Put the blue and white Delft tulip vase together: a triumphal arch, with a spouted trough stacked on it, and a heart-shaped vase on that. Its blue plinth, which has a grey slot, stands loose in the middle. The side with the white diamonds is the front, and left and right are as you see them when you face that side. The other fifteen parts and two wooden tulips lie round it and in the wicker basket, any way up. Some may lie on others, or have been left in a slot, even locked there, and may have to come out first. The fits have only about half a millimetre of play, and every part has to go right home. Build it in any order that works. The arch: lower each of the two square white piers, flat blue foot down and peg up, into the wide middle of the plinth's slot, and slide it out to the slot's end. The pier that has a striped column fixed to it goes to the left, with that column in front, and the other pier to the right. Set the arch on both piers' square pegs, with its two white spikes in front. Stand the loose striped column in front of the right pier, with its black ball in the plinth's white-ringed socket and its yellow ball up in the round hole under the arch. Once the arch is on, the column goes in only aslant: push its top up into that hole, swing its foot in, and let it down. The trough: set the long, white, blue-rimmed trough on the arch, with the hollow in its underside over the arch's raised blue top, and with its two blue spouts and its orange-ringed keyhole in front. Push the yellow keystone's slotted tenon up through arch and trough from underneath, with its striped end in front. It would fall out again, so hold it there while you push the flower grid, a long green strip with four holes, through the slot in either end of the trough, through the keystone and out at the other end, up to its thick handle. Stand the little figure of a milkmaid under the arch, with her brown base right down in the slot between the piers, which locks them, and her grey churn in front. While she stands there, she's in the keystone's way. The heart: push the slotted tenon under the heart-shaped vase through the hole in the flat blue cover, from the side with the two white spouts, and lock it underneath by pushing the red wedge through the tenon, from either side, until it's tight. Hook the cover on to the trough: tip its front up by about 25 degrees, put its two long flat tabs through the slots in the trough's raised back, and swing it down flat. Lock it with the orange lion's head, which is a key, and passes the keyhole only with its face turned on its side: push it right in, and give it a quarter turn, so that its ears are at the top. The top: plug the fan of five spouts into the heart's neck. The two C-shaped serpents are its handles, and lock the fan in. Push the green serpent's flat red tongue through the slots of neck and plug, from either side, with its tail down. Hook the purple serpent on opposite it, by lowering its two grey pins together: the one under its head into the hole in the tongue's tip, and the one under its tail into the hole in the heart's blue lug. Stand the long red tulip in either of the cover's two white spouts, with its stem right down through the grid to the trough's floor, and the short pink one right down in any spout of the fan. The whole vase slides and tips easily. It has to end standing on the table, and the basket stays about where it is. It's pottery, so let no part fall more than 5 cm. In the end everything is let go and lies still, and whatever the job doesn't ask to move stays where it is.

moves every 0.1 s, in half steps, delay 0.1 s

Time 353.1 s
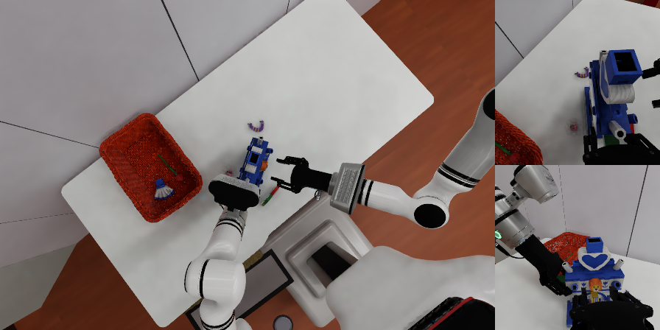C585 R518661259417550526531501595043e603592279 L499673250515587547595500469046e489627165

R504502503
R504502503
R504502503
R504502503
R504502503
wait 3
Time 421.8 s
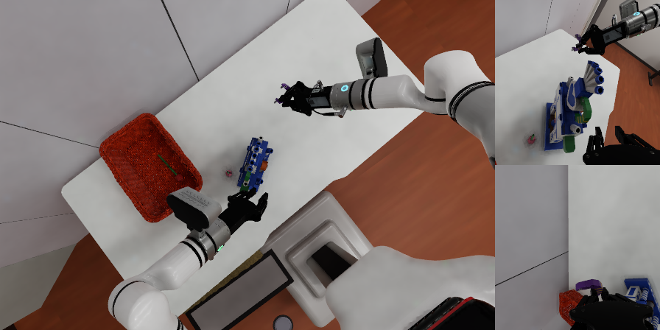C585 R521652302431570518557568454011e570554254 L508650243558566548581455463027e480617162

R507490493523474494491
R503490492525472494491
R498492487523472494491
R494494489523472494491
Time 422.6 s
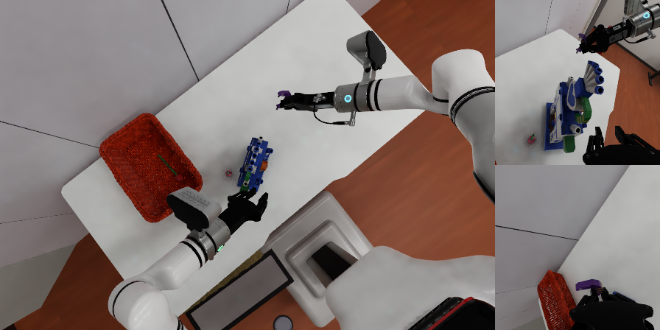C585 R521650298430570515571570504011e567555250 L508650243558566548581455463027e480617162

R487498479523472494491
R485498481525472496491
R485500479523472496491e480518474
R485500479523472494491e481518472
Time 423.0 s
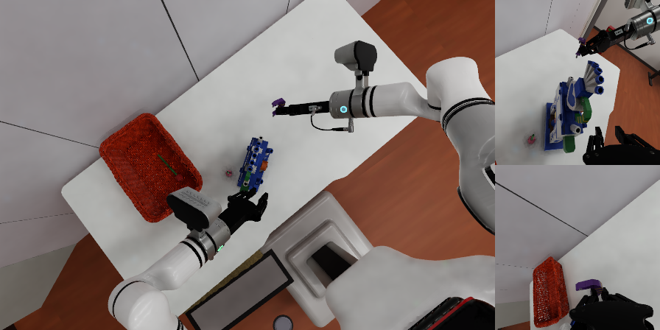C585 R518650294429569514570564532011e564557245 L508650243558566548581455463027e480617162

R484500479525472494491
R484498479525472496491
R485500479525472496491
R485500479525474496491
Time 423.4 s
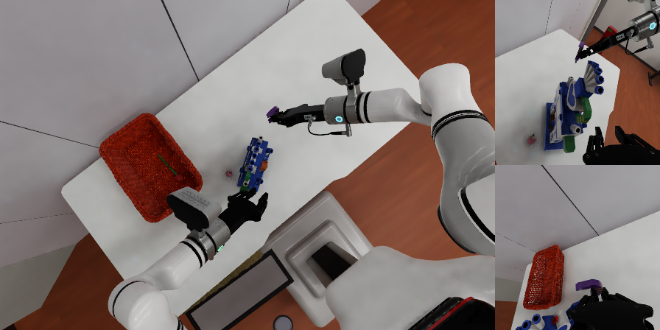C585 R515650290429570512562553558011e561560240 L508650243558566548581455463027e480617162

R485500479525474496491
R485498479525472496491
R487498481525472496491
R485500481525472496491
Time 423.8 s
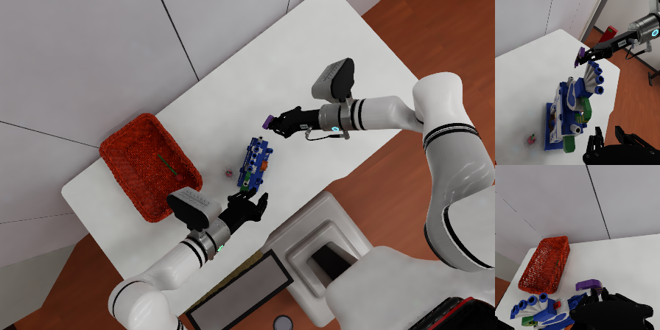C585 R512650286429569511547536580011e558563235 L508650243558566548581455463027e480617162

R485500479525472496491
R486500477523472496491
R488502477514484499491
R490502478504494501491
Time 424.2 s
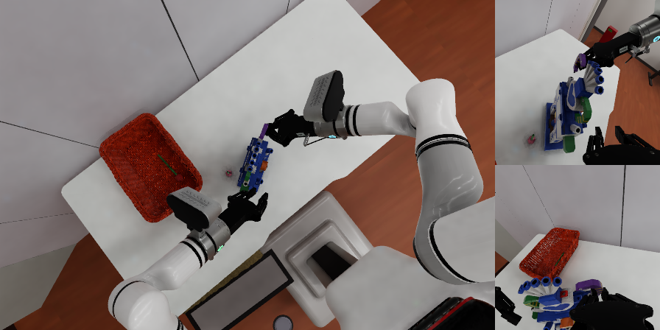C585 R510650282429569509534523591011e557565231 L508650243558566548581455463027e480617162

R493502481
R492500486502498500491
R494502487e501484492
R494502487502498498491e503480494
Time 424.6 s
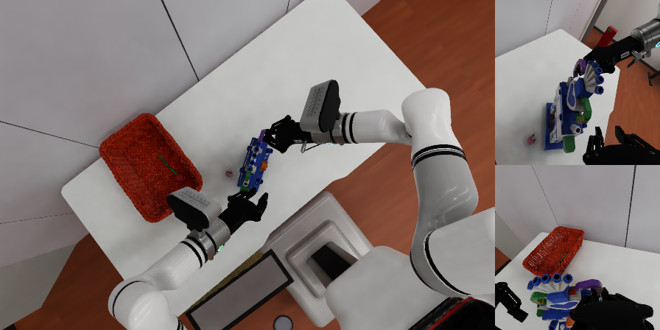C585 R509652278429569508531521593011e557565228 L508650243558566548581455463027e480617162

R494498491
R495496493
hold
hold
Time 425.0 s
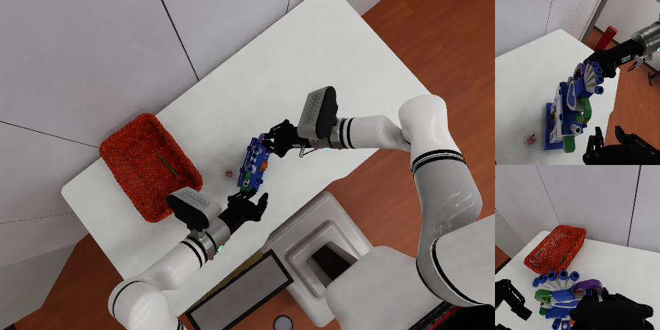C585 R508651277429570509531520593011e557564227 L508650243558566548581455463027e480617162

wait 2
R495500495
R492502490
R495502493
hold
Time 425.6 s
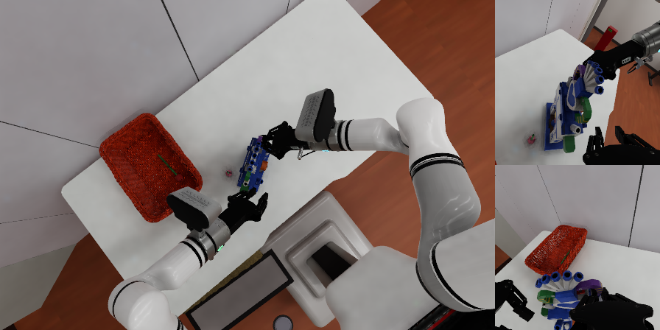C585 R507651275429570509531520593011e557564226 L508650243558566548581455463027e480617162

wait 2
R500502500
R502506500
R502508500
R502510500
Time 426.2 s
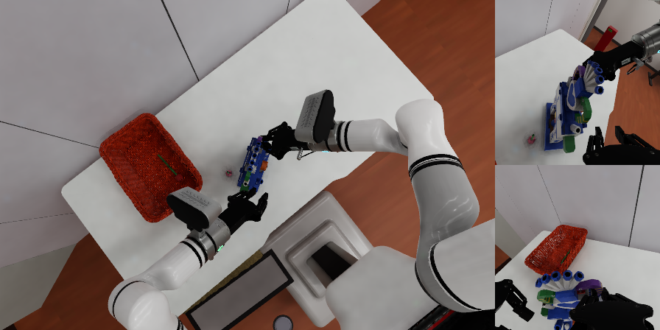C585 R507652276429569509531520593011e557564226 L508650243558566548581455463027e480617162

R500506500e504490513
Re504488511
R497496504
hold
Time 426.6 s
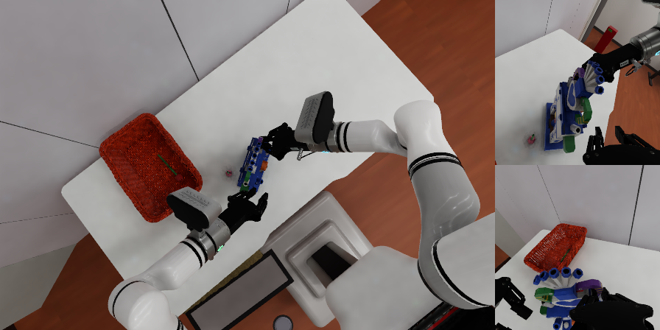C585 R507653275429570509531520593011e557563227 L508650243558566548581455463027e480617162

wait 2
R500500502
R501502504
R502502502
R500502502
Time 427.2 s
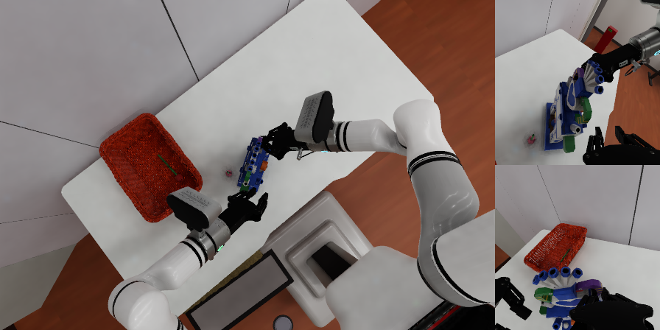C585 R507654276429570509531520593011e557563228 L508650243558566548581455463027e480617162

hold
Re503492509
Re503490509
hold
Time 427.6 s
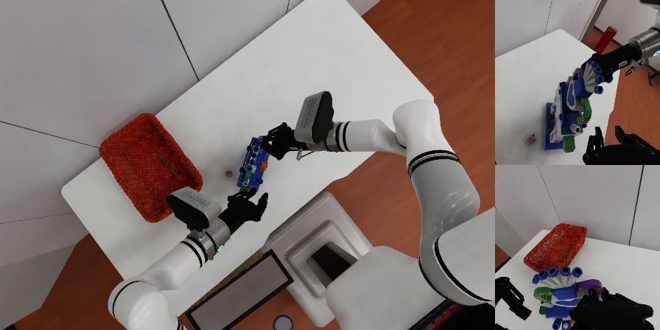C585 R507654276429570509531520593011e557563228 L508650243558566548581455463027e480617162

hold
hold
R501500504
R501502504
R502502502
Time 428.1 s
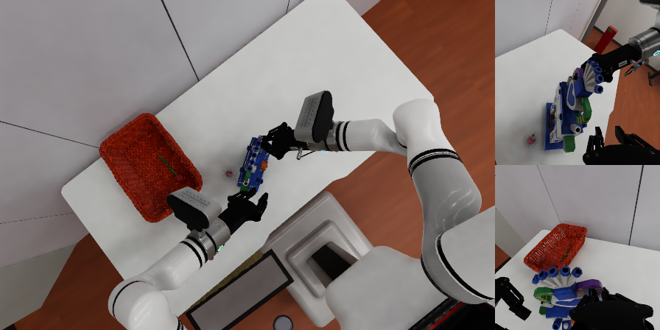C585 R507654276429569508531521593011e557562229 L508650243558566548581455463027e480617162

hold
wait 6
R500500498
hold
hold
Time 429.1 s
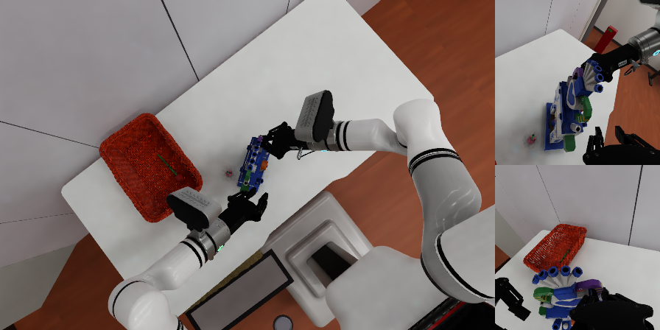C585 R507654276429569509531520593011e557562229 L508650243558566548581455463027e480617162

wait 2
R500500498500500500514
R500500500500500500508
hold
R496498497
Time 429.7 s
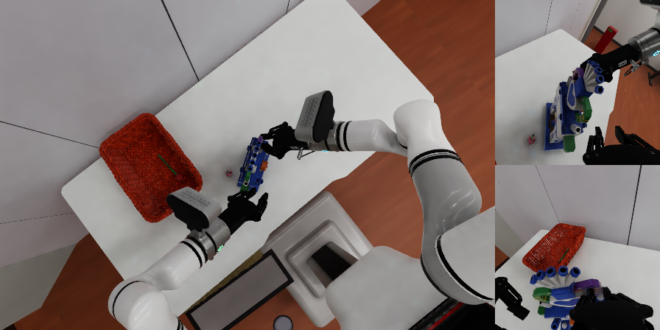C585 R508654276429570509532520593019e557562229 L508650243558566548581455463027e480617162

R496498497
R496498497
R496498497
R498498498
R498500498
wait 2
R509490497
R519480495
R531462495
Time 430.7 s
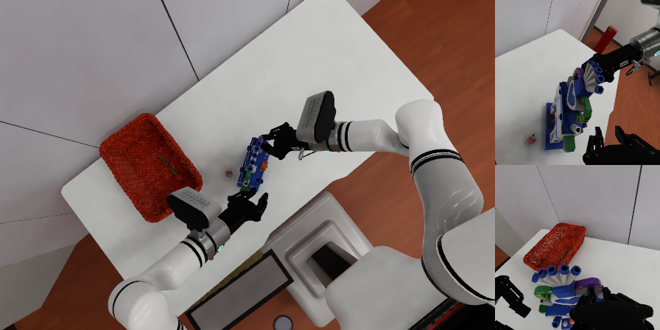C585 R509653276429570509531520593018e557562229 L508650243558566548581455463027e480617162

R541452495
R525468498
R502488498
R496496497
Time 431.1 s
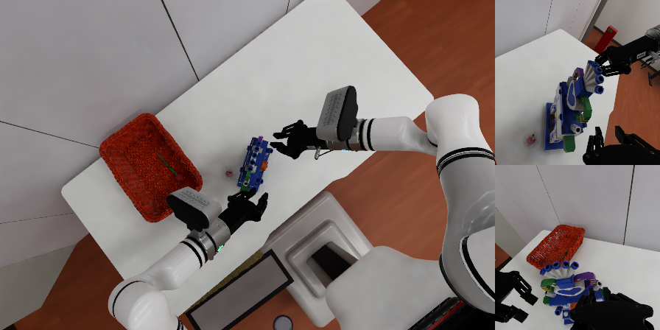C585 R515647275429570509532520593018e559557229 L508650243558566548581455463027e480617162

R498496498
hold
hold
hold
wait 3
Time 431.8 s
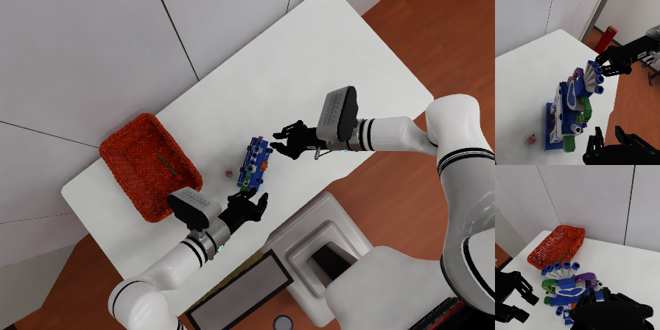C585 R515647275429570509531520593018e559557229 L508650243558566548581455463027e480618161

hold
L471500491505492505500
L440500483510484512500
L431502479510482512500
L433504478510482512500
L429504477512482512500
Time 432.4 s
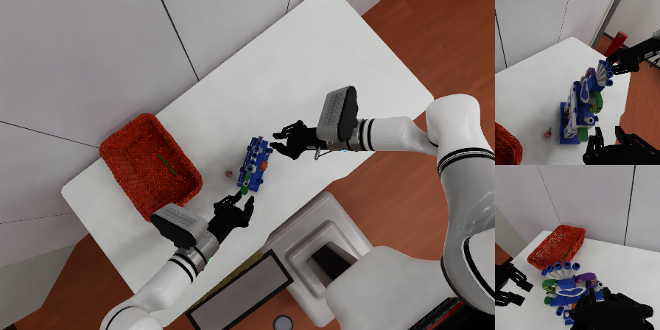C585 R515647275429570509531520593018e559557229 L497649241548566557587463469027e480619154

L435504478510482512500
L434508482510478514500
L430510483513476517500
L455510488508484510500e524524478
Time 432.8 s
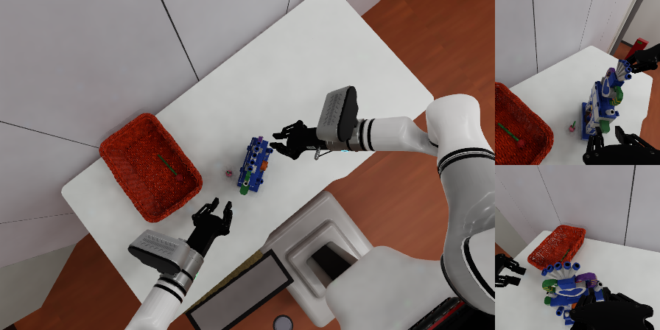C585 R515647275429570509531520593018e559557229 L483650237533564569594475479027e483623145

L488530512509484508500e546544492
L506546536514480515500
L514560535514482513500
L515562529511484508500
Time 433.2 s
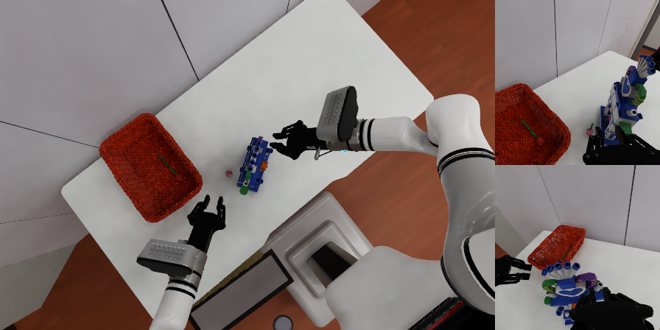C585 R515647275429570509531520593018e559557229 L479657241517561577599486490027e493631141

L514562525508486503500
L513562521508490503500
L509568516506490503500
L508568514504490501500
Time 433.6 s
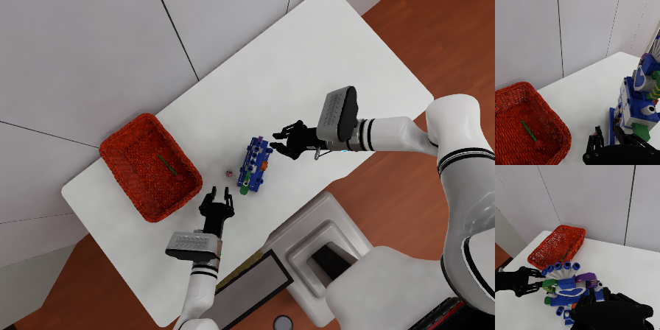C585 R515647275429570509531520593018e559557229 L481670246507557582600492497027e507639140

L508568514504492501500e535508488
L508568514504492503500e525504484
L501564508504492503500
L499540504504494501500
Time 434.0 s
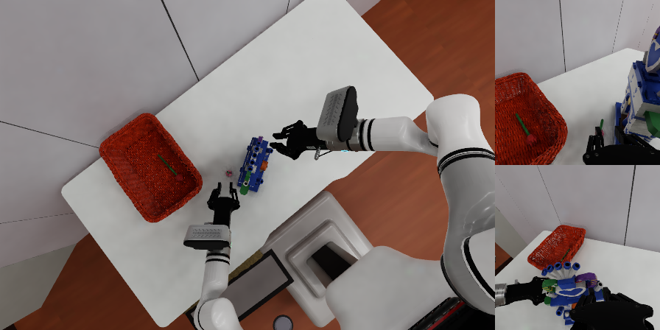C585 R515647275429570509531520593018e559557229 L483685249500554584600496502027e515642139

L505532507502494498500
L504532509502494500500e492496486
L505532505e483494481
L491526496501496504500
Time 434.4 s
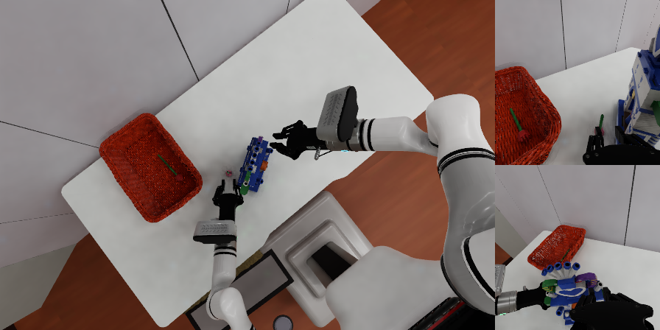C585 R515647275429570509531520593018e559557229 L485690252498553585600495505027e517642138

L494522501
L504518503e485494491
L502514502e478492488
L494514501500498502500
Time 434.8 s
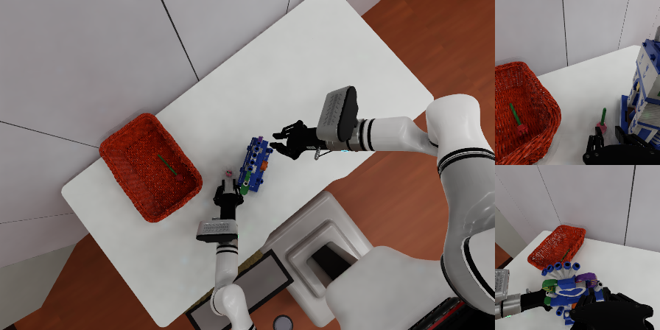C585 R515647275429570509531520593018e559557229 L484695252497552585600496506027e516641137

L496514501
L503512505502498500500
L503504505e485494493
Le481494491
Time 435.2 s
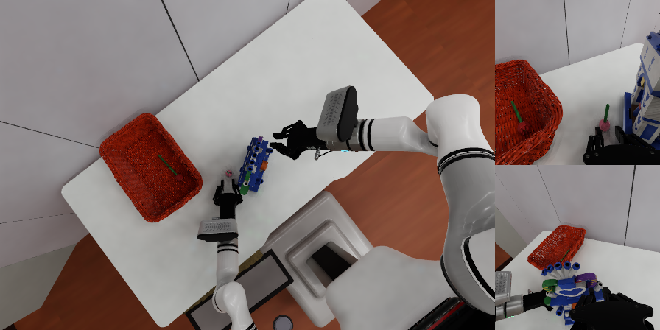C585 R515647275429570509531520593018e559557229 L484697252495552586600497507027e515641137

L491500496
L496498499
hold
hold
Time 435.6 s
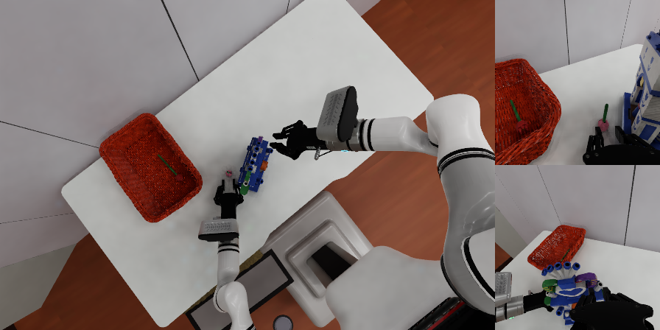C585 R515647275429570509531520593018e559557229 L484697252495551586600497508027e513640136

L498508514497502504500
L496514524497502506500
L500510524
L500508520500502502500e477494512
L499508516e472492509
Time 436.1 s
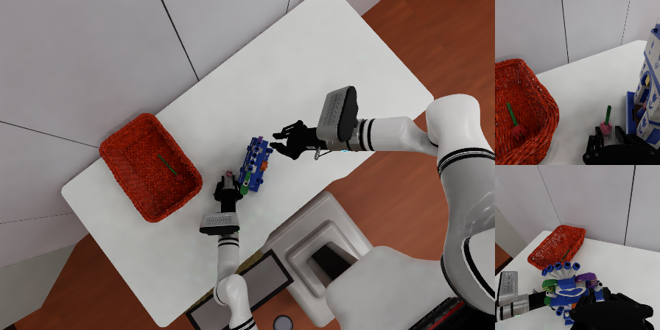C585 R515647275429570509531520593018e559557229 L484700256495553585600499506027e511640140

L494506513
L494506511
L500506512
L501506514
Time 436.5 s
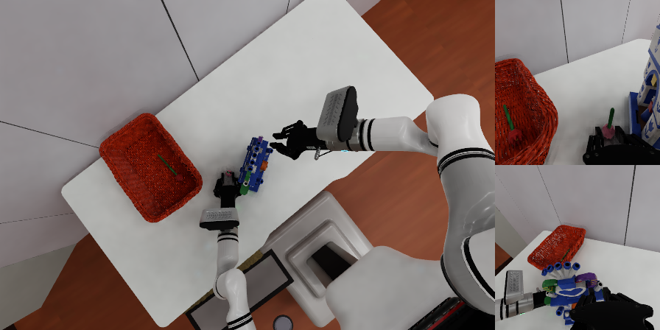C585 R515647275429570509531520593018e559557229 L483702258494553585600500506027e508640142

L501504514e480494509
L501502508e481494503
L494500501
L496500499
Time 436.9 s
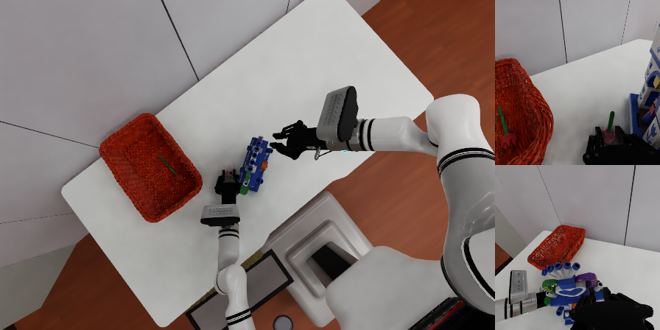C585 R515647275429570509531520593018e559557229 L484702260495553585600500506027e506639143

hold
hold
L498500500500500502493
L498500500500500502493
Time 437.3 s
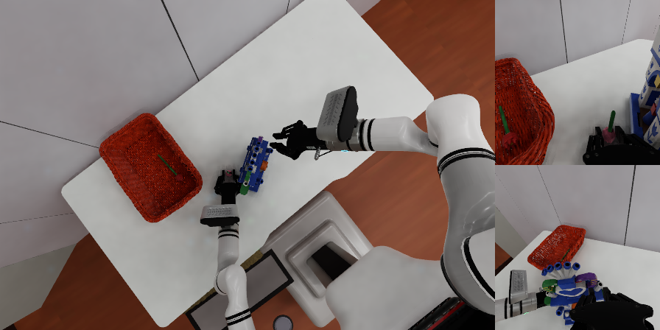C585 R515647275429570509531520593018e559557229 L483703260494553585600500506025e506639143

L500498500500500500486
L502498500500500500487
L500500500500500500488
L500502500500500500493
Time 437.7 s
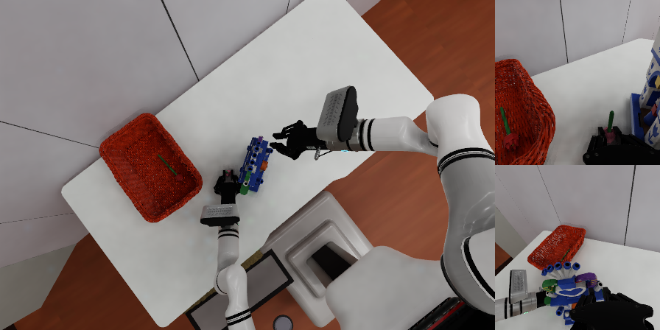C585 R515647275429570509531520593018e559557229 L483702260494553585600501506019e506639143

L500502500500500500493
L500484500500500500493
L502466500
L498448498
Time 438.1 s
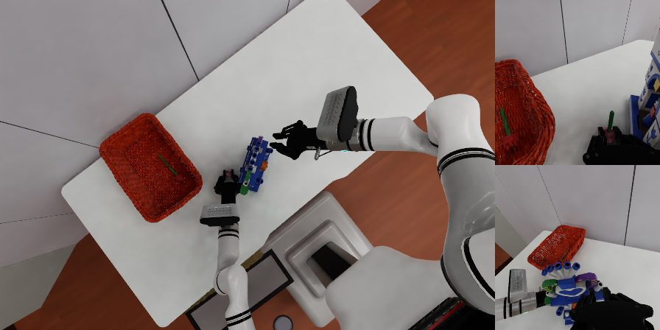C585 R515647275429570509531520593018e559557229 L484700260494553585600500507019e506639143

L499438496
L500462498
L502492498
L502504498e492496497
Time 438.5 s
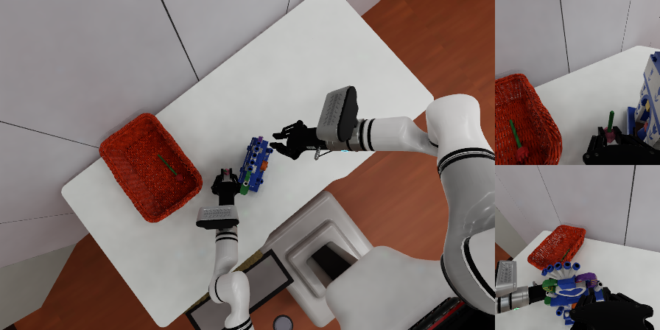C585 R515647275429570509531520593018e559557229 L483691260494552585600501506019e507639141

hold
hold
hold
hold
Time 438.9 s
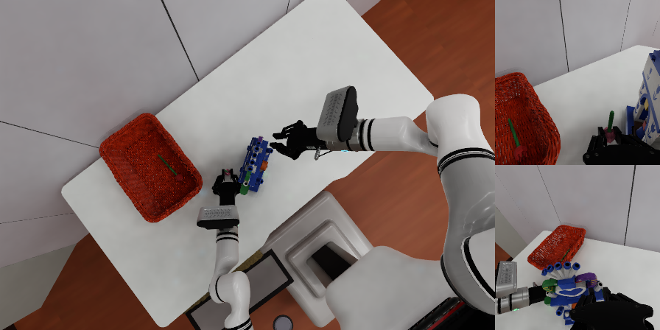C585 R515647275429570509531520593018e559557229 L483691260494553585600501506019e505638140

hold
L480460484
L459418470
L446402464
L452408461
L454408461497504504490
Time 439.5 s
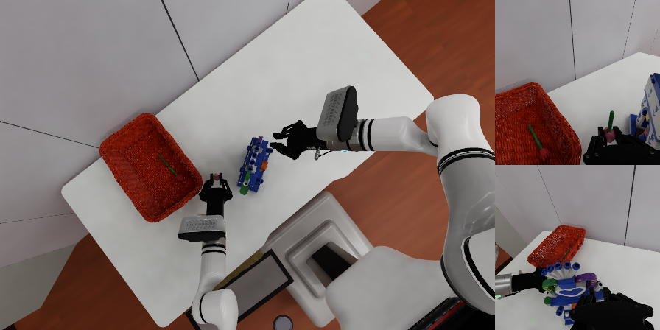C585 R515647275429570509531520593018e559557229 L475675255494552585600500507019e499635135

L458408464497506508490
L485452483489514516490e459470501
L510496500483522525490e470482521
L527516509483524525490
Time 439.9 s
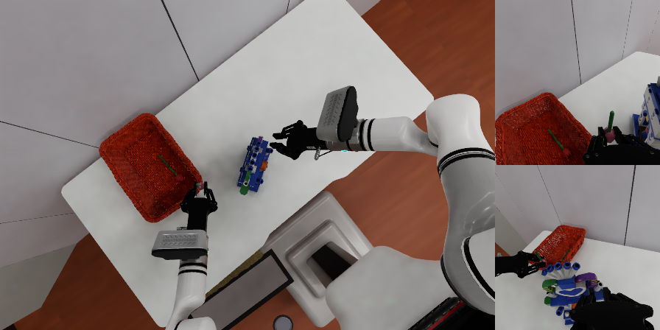C585 R515647275429570509531520593018e559557229 L469662249495557582600508500018e490628133

L526520511483522527490
L523522510483522527490
L520518512485522528490
L513516508485520528490
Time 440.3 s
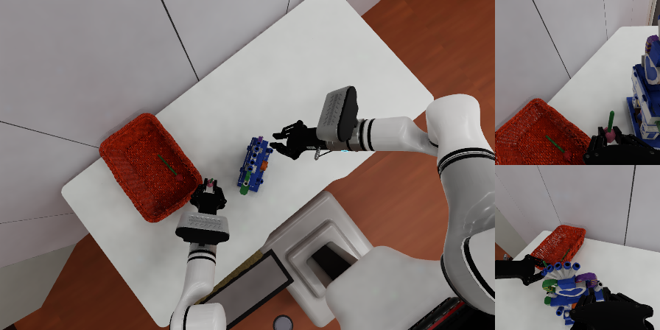C585 R515647275429570509531520593018e559557229 L475668251496567574594528480018e485625139

L511514508484522530490
L504510509486522530490
L503508509488520530490e494496531
L497506506488518532490e496498532
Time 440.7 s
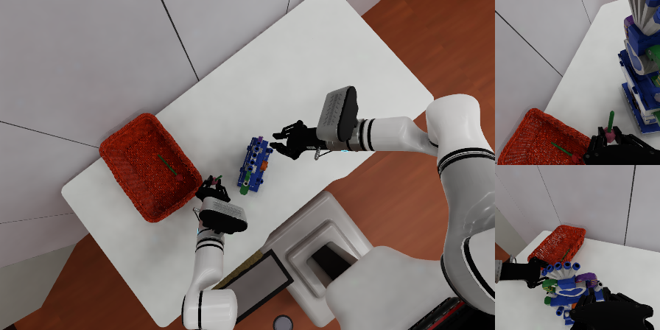C585 R515647275429570509531520593018e559557229 L476670252492573568583543465018e482623145

L503504507486518530490
L498498510488518530490
L492496511490518533490
L488492510490518533490
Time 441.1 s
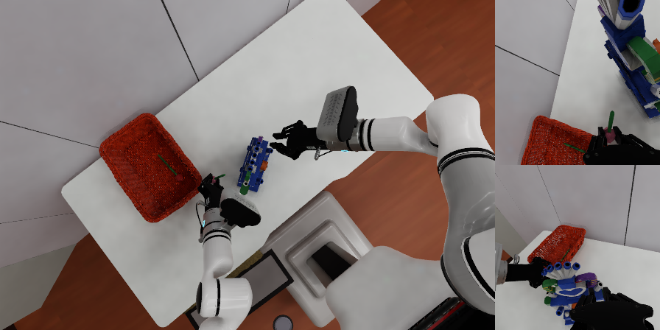C585 R515647275429570509531520593018e559557229 L474672253483576563566556450018e481621151

L486488510490518533490
L484482511492516535490
L481480513492516535490
L483474515492516533490
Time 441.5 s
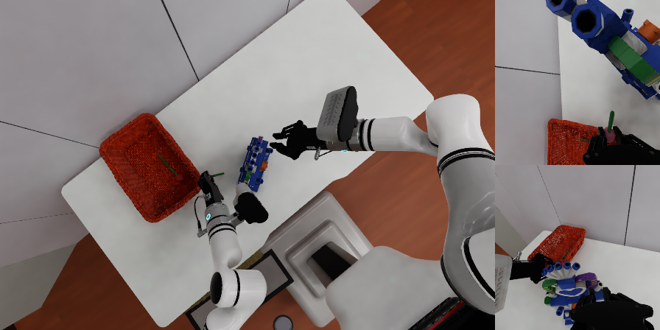C585 R515647275429570509531520593018e559557229 L471670255471575560544566439018e479618156

L481472515494514533490e501496527
L481468517494514535490e504498525
L487468518494514533490
L486460522496514534490
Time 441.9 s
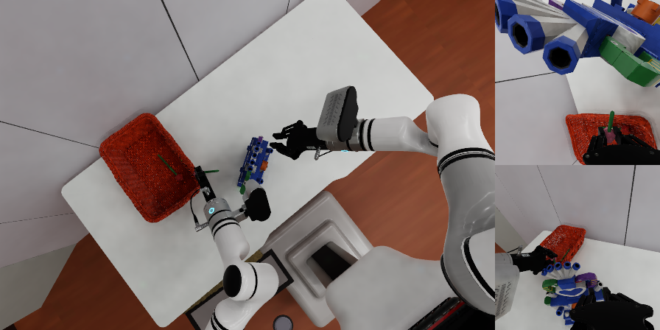C585 R515647275429570509531520593018e559557229 L466664258459569560519571432018e479616162

L484456521498514536490
L484450521498512536490
L486446522498512536490
L493466515500508522490
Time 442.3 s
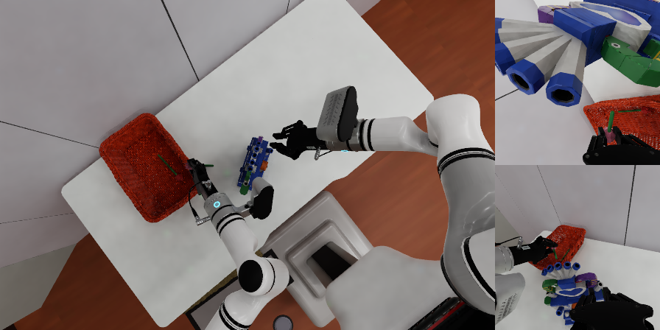C585 R515647275429570509531520593018e559557229 L463655262448558562494570429018e478613166

L499490504501502506490
hold
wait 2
L496476509499504514490
L491450519499510530490
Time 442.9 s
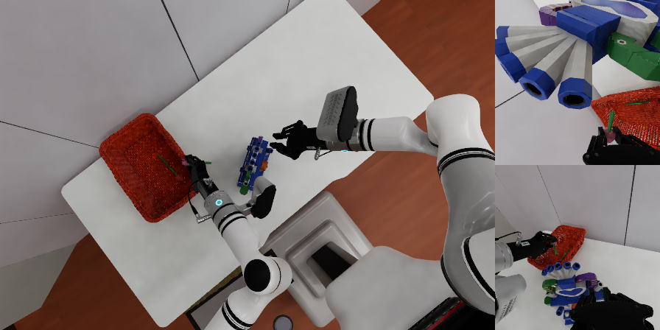C585 R515647275429570509531520593018e559557229 L462651264445554564486570429018e478611168

L493434525501512537490
L495430526501510537490
L499428526503510537490
L501424527503512537490e504496513
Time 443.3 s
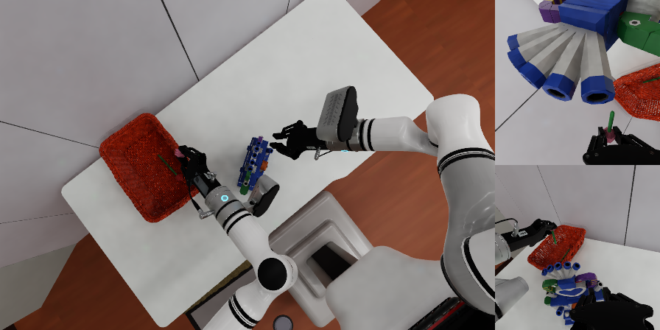C585 R515647275429570509531520593018e559557229 L460638268438538568464563431018e478608172

L506424523503510537490e504498511
L512424523506510534490
L520424524506512534490
L518416522508510536490
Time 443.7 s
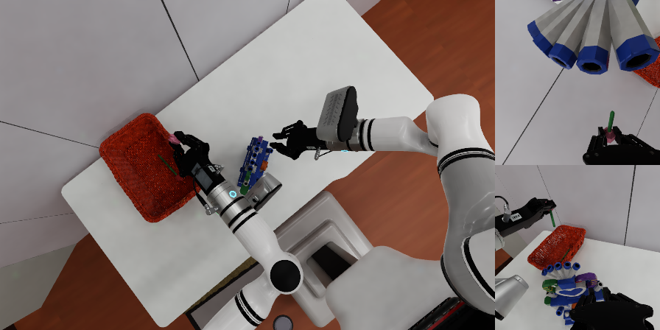C585 R515647275429570509531520593018e559557229 L462623273436519574443552437018e478606175

L525416519510508536490
L529414517510510536490e504496511
L534414516510510536490e503498507
L538418513510510534490
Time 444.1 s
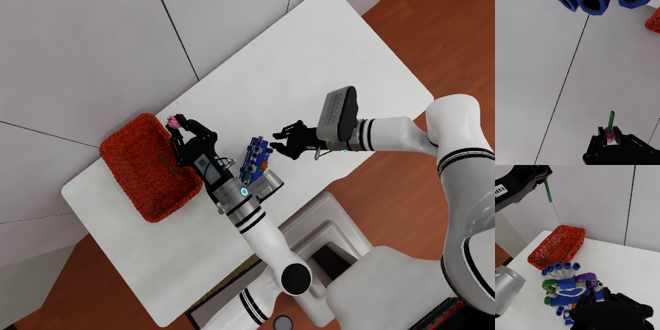C585 R515647275429570509531520593018e559557229 L467604277439497579426538444018e478603178

L547420509512510535490
L550416505514510535490
L555418502514510533490
L557418498514510533490
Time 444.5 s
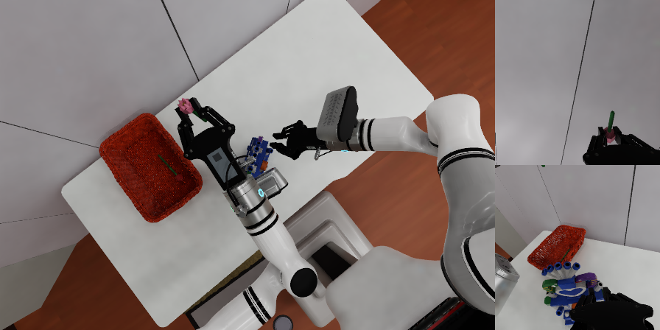C585 R515647275429570509531520593018e559557229 L477588279448475582415522453018e478601180

L562422497514510535490e500494502
L562422495514510535490e498496500
L555478486511508526490
L551526477509508520490
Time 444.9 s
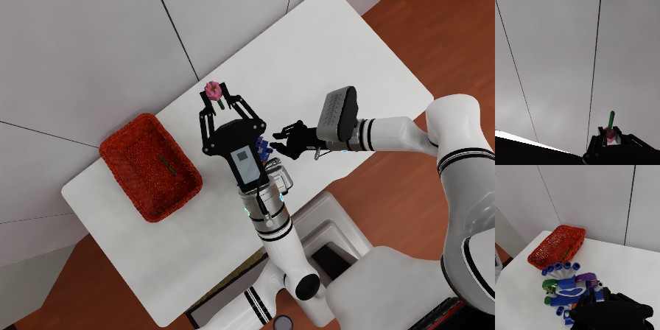C585 R515647275429570509531520593018e559557229 L492572277465453581408502462018e478600181

L529536485504504511490
L513542486
L509560483
L509574483
